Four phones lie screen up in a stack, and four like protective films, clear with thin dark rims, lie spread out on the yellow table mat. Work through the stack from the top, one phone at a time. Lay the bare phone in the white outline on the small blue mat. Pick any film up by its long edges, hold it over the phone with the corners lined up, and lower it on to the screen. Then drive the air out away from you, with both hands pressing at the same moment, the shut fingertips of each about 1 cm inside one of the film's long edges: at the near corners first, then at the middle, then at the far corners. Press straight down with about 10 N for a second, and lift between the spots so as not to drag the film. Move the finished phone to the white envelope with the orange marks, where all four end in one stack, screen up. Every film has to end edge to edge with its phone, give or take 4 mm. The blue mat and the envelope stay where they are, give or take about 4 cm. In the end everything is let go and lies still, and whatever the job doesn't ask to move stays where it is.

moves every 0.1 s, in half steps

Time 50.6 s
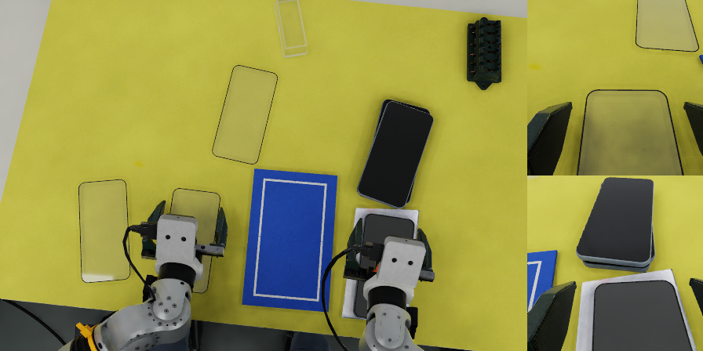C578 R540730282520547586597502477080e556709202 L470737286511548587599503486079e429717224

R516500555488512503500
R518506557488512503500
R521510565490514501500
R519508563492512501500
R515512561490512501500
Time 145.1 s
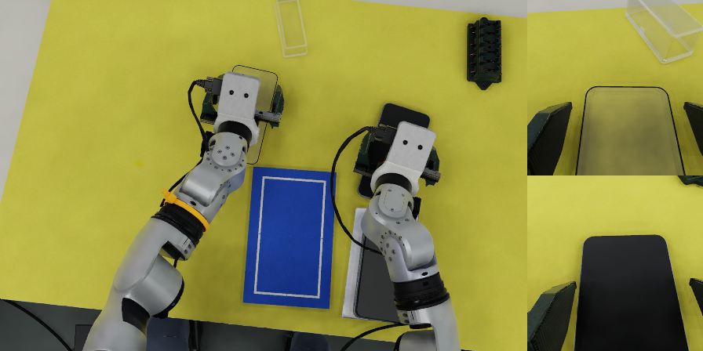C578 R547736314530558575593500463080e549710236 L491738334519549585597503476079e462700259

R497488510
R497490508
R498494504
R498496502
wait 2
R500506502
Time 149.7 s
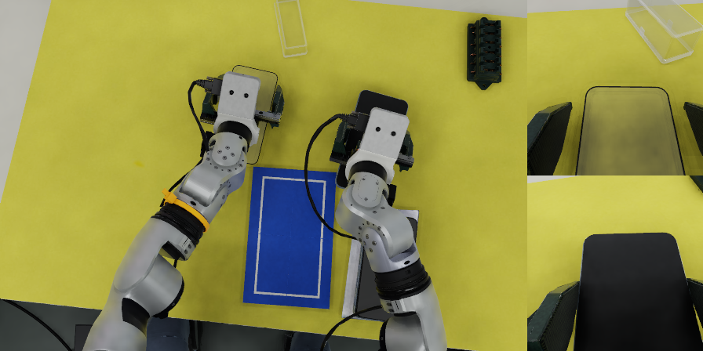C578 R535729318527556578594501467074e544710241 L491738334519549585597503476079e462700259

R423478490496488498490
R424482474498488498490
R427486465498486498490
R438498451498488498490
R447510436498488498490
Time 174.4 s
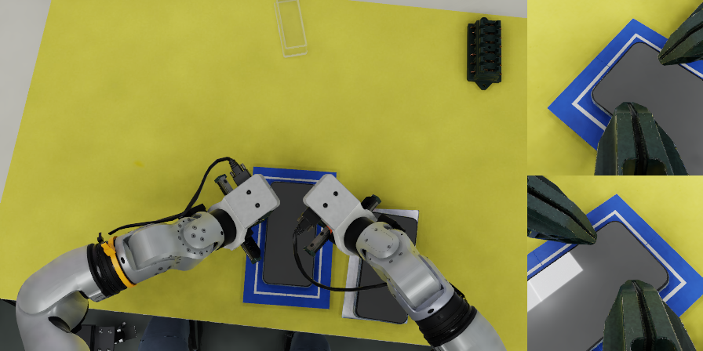C578 R511735287449570550571500571000e560700231 L500737290564566540553501415000e433702254

R511508533 L503506534
R508512521 L502510522
R505508516 L501506514
R507504510 L498504506
R508510503 L496510500
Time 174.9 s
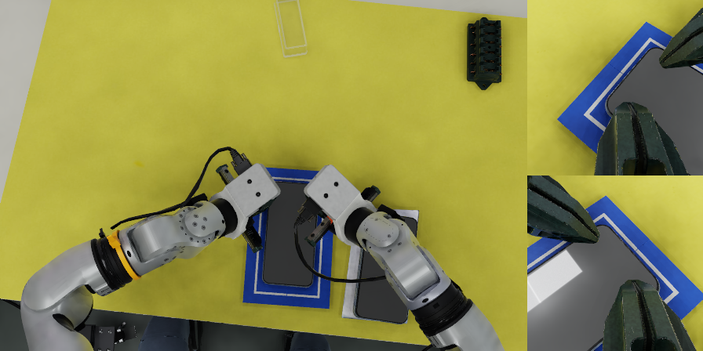C578 R511736290448569551570500571000e559700232 L500738293565565541553501415000e435702254

R510514499 L494514496
R512518495 L492518495
R514522493 L489522491
R514522493496504496500 L489522491498500506500
R514520493494504496500 L491520491497502508500
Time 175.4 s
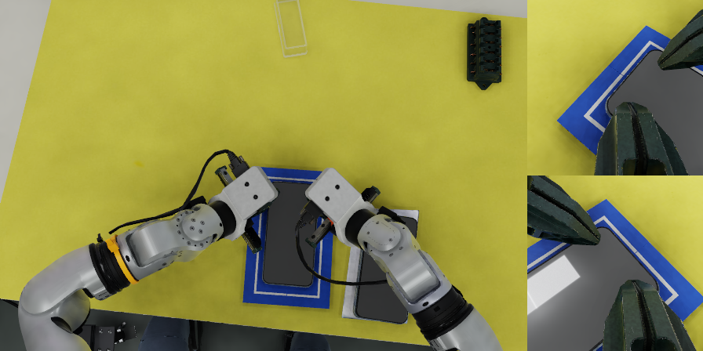C578 R511736290447566553570499571000e560701231 L500738293566561543554501416000e434702253

R514520493492504497500 L491520491495502508500
R514520493492504497500 L491520493495500508500
R514520493492504497500 L489520493494500506500
R512518493492504497500 L489520493494500506500
R514518493492504497500 L491520493494500506500
R514518493492504497500 L489520493495500508500
R511518491492504497500 L489522493495500508500
R512518493492504497500 L489524493495500508500
R512520493492504497500 L489522493495500508500
R514520493492504497500 L489522491494500506500
R508502499492504497500 L496504498494500506500
R504484506492504497500 L500484506495500508500
R504484504496520498500 L483480507496496506500
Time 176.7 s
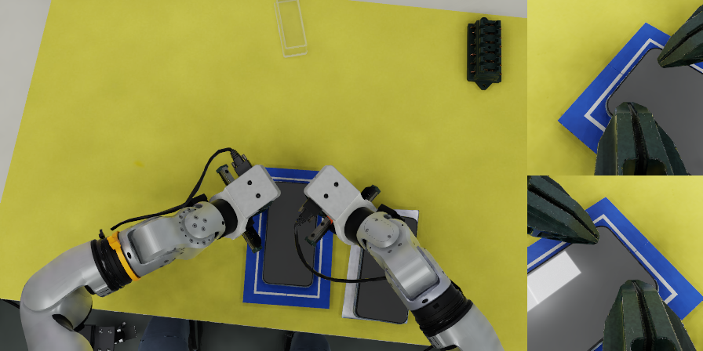C578 R512736290449569552571500570000e559701232 L500738293564565541553502415000e434701254

R502484500506534502500 L467476509500492500500
R496484496513542507500 L455468509504490496500
R494482496513542507500 L450462508504490496500
R494480498515542507540 L442460508506488494500
R496482498514542505540 L438462509506486494500
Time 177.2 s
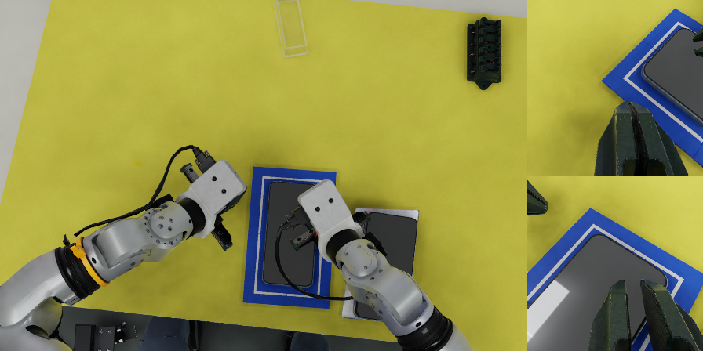C578 R510735289466564569589498546021e554709226 L487734294559566547560502420000e426698250

R496486496514544505540 L436466509507484491540
R496488496514544505540 L437468511507486491540
R496492494514542505536 L435472513507486491540
R496494494514540503521 L437476515507488491540
R496494498510528501507 L461480511507492491536
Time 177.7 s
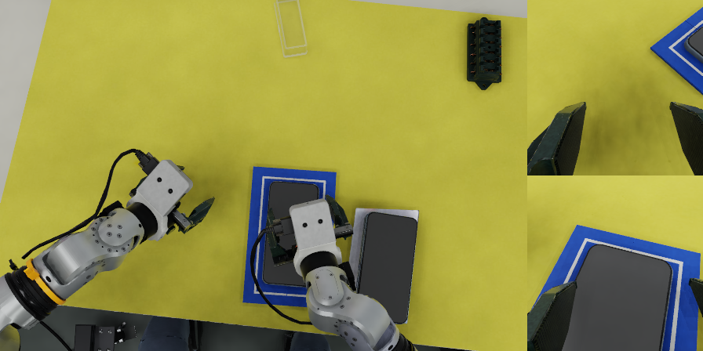C578 R507735288487556582599499516079e545719220 L471732295555563554569501428067e416693241

R494494498510524501500 L463482513508492493520
R496498496508522501500 L465482513508492495506
R491500493508522503500 L457486513508490497500
R494498494506516502500 L469484514508492497500
R492498497506514502500 L473486514506494498500
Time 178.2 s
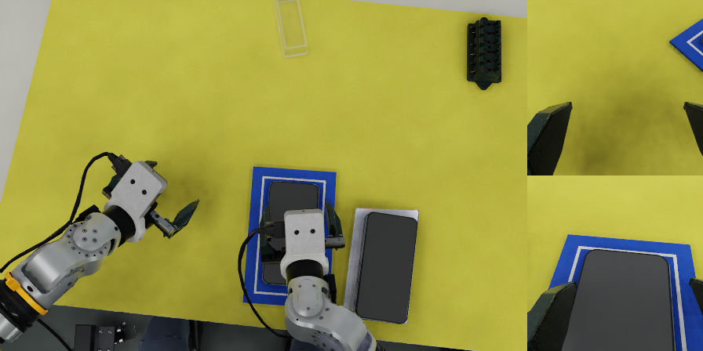C578 R507734287501552586600499500080e539722218 L464731295554561558573500432079e413691237

R492498497504514502500 L475488514506494498500
R492502495504512502500 L475490512506494498500
R494504494504512502500 L477490510506494500500
R494504494504510502500 L477488512506496500500
R492502495502510502500 L477488512506496500500
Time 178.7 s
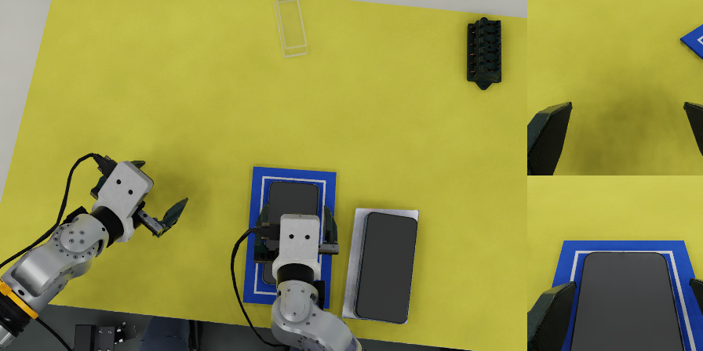C578 R507734287509549587599500490080e535723216 L460731295553560560575500434079e412689235

R492502495502508502500 L479488512506496500500
R492500497 L485488511504496502500
R494502496 L491490511
R492502497 L493490511
R492502497 L493492509
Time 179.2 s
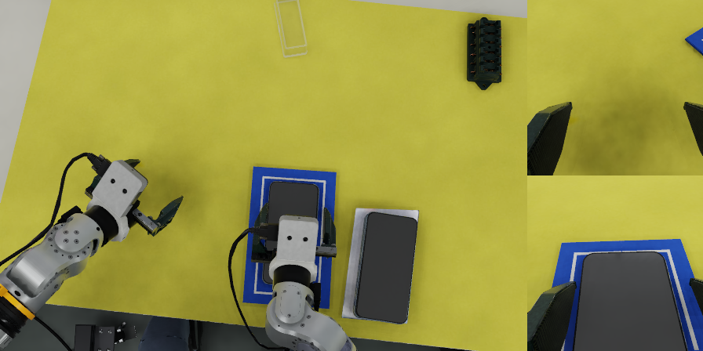C578 R507734287512548587599500486080e534723216 L459731296553559561575500434079e411689234

R492502497 L493492509
R494502498 L493492509
L494494506
L496494504
L498496502
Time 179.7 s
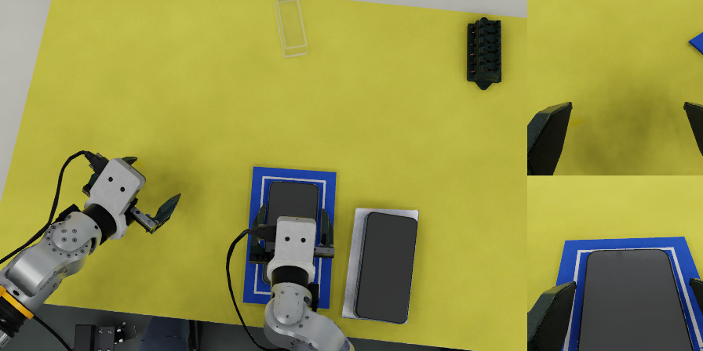C578 R506734286511548587599501487080e533724216 L458730297552559562576501435079e411688234

hold
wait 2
R498504500
R498510502498502498500
R498514502
R500516500
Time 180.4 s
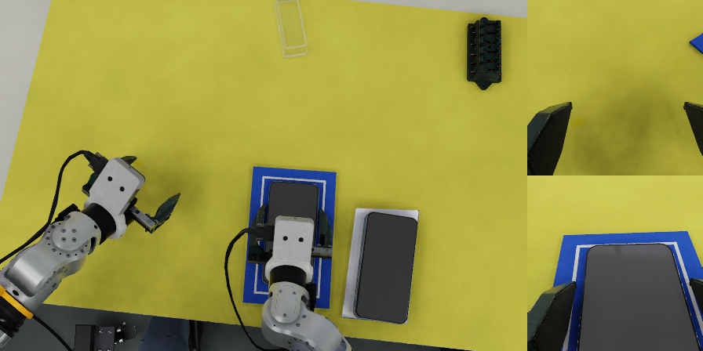C578 R505736287512549586599500486080e533724215 L458730297552559562576502435079e411688234

R500516502
R500516500
R500510500
R502506500
hold
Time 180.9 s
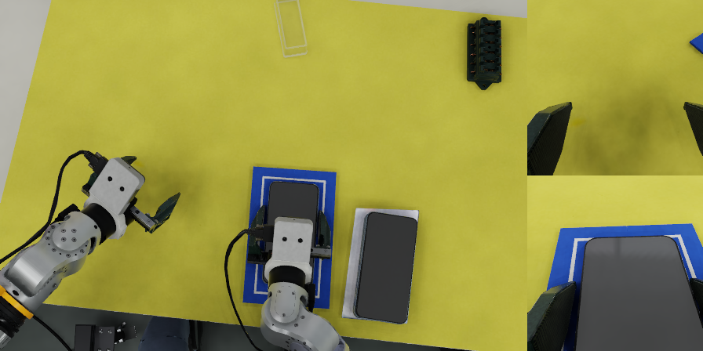C578 R505739287512549586599500486080e533724215 L458730297552559562576502435079e411688234

hold
R500500500500500500481
R500500500500500500481
R500500500500500500488
R500500500500500500488
R500500500500500500488
R500494500
R500488500
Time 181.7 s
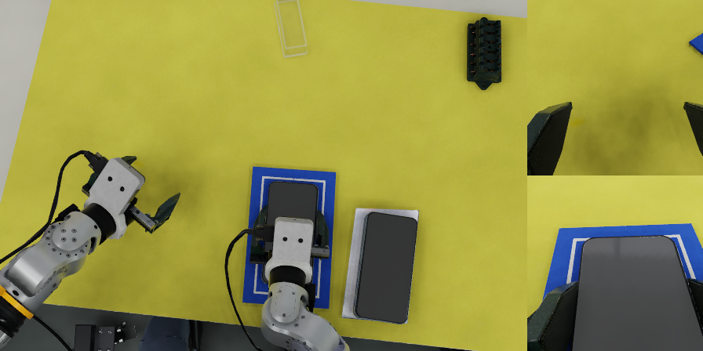C578 R505739287512549586599500486074e533724215 L458730297552559562576502435079e411688234

R500482500
R500478502
R498472504
R498476506
R498482506
